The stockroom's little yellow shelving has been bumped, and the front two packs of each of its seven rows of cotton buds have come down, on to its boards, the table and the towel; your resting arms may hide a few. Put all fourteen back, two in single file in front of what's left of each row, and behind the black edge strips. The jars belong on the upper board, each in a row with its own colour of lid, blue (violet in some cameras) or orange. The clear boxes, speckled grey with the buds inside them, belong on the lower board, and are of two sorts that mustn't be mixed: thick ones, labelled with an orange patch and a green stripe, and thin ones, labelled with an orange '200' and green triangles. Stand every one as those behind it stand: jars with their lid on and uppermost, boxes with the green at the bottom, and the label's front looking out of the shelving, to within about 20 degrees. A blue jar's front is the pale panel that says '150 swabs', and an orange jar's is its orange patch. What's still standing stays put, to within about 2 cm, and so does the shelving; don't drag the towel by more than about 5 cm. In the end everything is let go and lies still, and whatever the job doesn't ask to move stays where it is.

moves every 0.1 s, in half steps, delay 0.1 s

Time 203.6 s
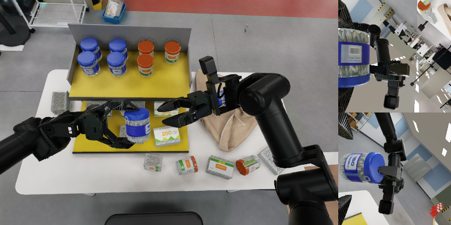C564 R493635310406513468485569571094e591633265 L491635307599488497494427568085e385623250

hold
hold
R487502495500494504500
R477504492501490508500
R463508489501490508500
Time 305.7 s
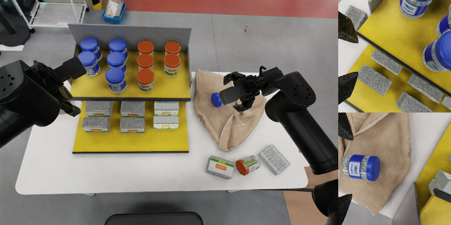C564 R572684363492594532460467585093e606622260 L417672340508596527560517422054e385614255

R512512525492510481500 L432482502511480487500
R508510523492510481500 L432482500511480487500
R510510521494510480500 L432482498511480489500
R506508518497508484500 L431482496511480489500
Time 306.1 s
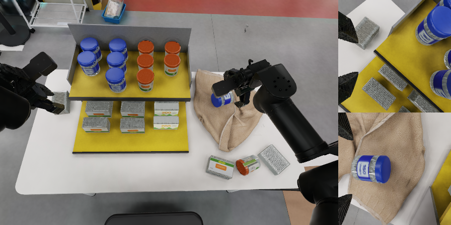C564 R576686367508596528462477590093e599621267 L403667341511592537572518433054e380617245

R505508514497506486500 L431482496511480489500
R507506513495506488500 L431482496511480489500
R501502508497502494500 L437486496511482489500
R498498504 L445488495509484491500
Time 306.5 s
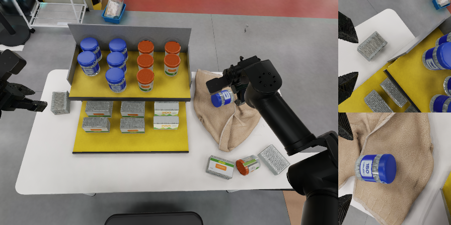C564 R577688369516596525464482592093e594621271 L392664341512589545580518443054e377619238

L455492494507486491500
L466492497505490493500
L480498498504494496500
L484498497504496496500
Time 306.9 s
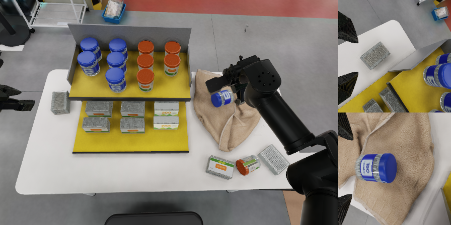C564 R577688369516595525464482592093e594621271 L384662340512586550585517451054e376621233

L486498497502494496500
L484496499502494498500
L488498499504496498500
L486498499504496496500
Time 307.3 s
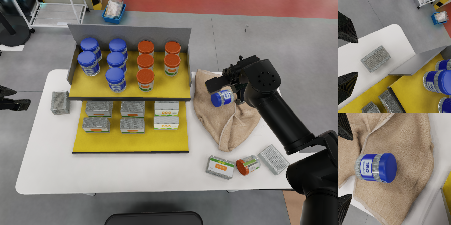C564 R577688369516595525464482592093e593621271 L380661340511584553588517455054e376621232

L488498497502496496500e495494490
L488496499502496496500e493492491
L488496499
hold
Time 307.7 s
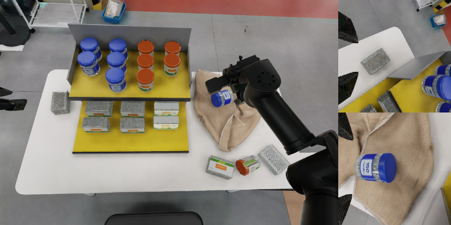C564 R577688369516595525464482592093e593621271 L378660340512583554589515457054e375621230

hold
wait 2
R500516504498500500500
R501532508
R501546508496500502500
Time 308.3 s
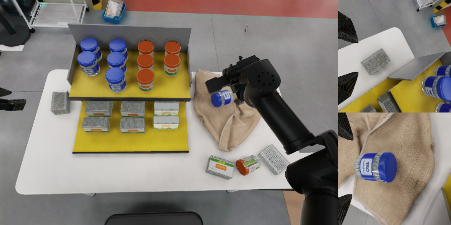C564 R577690370516595525464483592093e592621272 L378661339512583554589515457054e375621230

R501552508494500503500
R505552508
R503548508
R502532504
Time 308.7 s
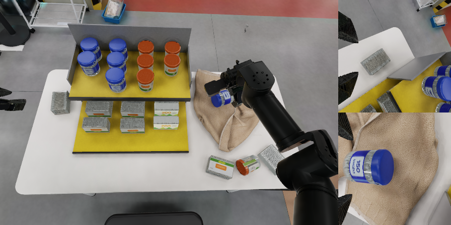C564 R578700373515596523464484592093e587622275 L378661339512583554589515457054e375621230

R502526504
R503526506
R502526504
R502520502
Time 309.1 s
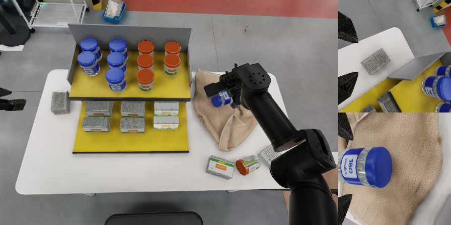C564 R579705374515596523464484592093e584622276 L378661339512583554589515457054e375621230

R500516502
R500516502
R500514502
R500512502
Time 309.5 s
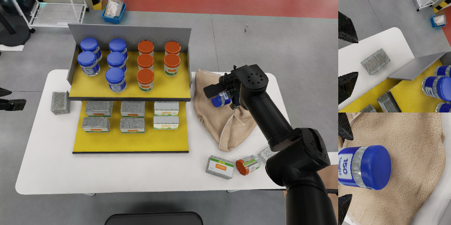C564 R579708374515596523464484592093e581623277 L378661339512583554589515457054e375621230

R500514502
R500510500500500500460
R500506500500500500460
R500504500500500500460
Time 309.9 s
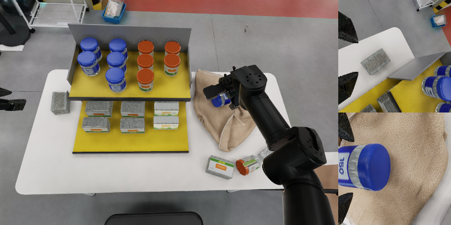C564 R580709375515596523464484592072e580622278 L378661339512583554589515457054e375621230

R500504498498500500460
R498502498498500500460
R498502498500500500460
R498502498500500500460
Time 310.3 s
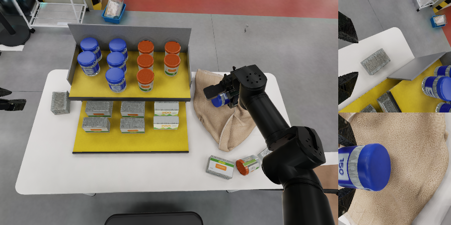C564 R580709375515596523464484592068e579622278 L378661339512583554589515457054e375621230

hold
hold
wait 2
R502480498 L522502498501500494500
R502458498 L542504496503500490500
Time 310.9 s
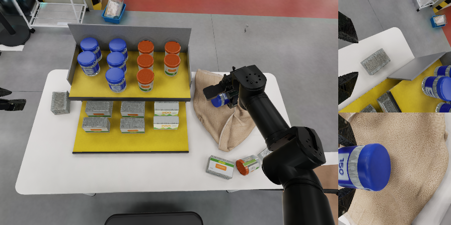C564 R579709374516596522463485592068e580622277 L378661339513583554589514457054e376622230

R486438503505502506490 L562506494505500484511
R472430505509502511490 L570504494506498481511
R472446503509500511490 L554502495505498486509
R468454497509500513490 L556502493505500486514
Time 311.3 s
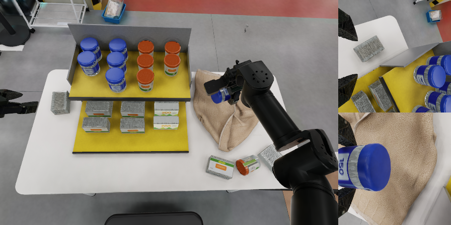C564 R576698374512596525465481592068e587622275 L389662338521580557591506458063e379629230

R453454492512502517490 L562502492505498484511
R445448491514502519490 L573506489504498480508
R463464491509500513490 L550502493503500486500
R463466491511500513490 L550500493503500488511e518524494
